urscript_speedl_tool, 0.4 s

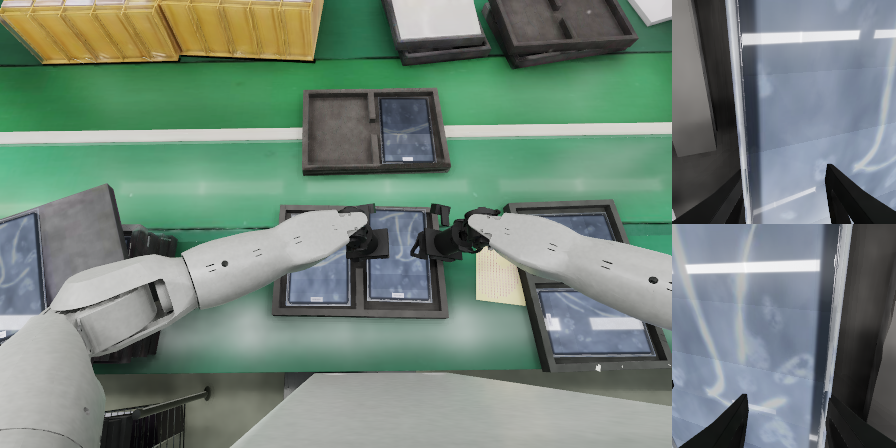R 227 832 248, -37 93 2, 93 37 -3, 47. L 108 832 248, 36 93 1, 93 -36 -1, 47. Base. Head 0 68. Camera 885, 0 93 37, 100 0 0

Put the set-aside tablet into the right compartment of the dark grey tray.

speedl(in_tool([-0.016, -0.065, 0.025, 0.18, -0.04, -0.03]), a=5) # right
rq_move(126) # right
speedl(in_tool([-0.030, 0.055, 0.019, -0.15, -0.06, 0.02]), a=5) # left
rq_move(125) # left
set_base([0.000, 0.000, 0.000])
set_head([0.00, 0.00])
